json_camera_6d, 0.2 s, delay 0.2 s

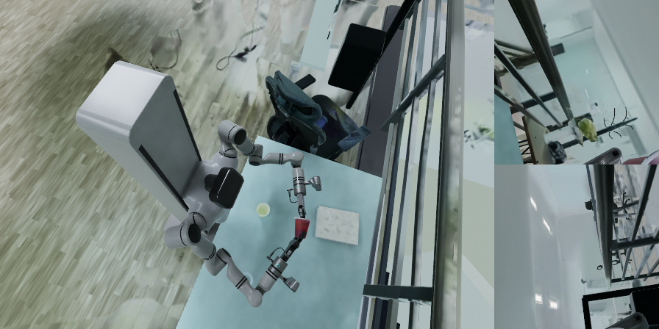R 235 304 1129, 63 -75 22, -5 24 97, 53. L 252 263 1170, 0 89 -46, -33 -44 -84, 5. Camera 1454, 0 -41 -91
{"right": {"position": [0.235, 0.304, 1.129], "rotation": [0.777, 0.619, -0.115, -0.049, 0.241, 0.969], "gripper": 0.053}, "left": {"position": [0.252, 0.263, 1.170], "rotation": [0.943, -0.155, -0.293, -0.331, -0.437, -0.836], "gripper": 0.005}}

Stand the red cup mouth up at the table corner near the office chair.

{"right": {"position": [0.235, 0.304, 1.129], "rotation": [0.777, 0.618, -0.115, -0.048, 0.241, 0.969], "gripper": 0.064}, "left": {"position": [0.253, 0.263, 1.171], "rotation": [0.944, -0.156, -0.292, -0.331, -0.434, -0.838], "gripper": 0.003}}
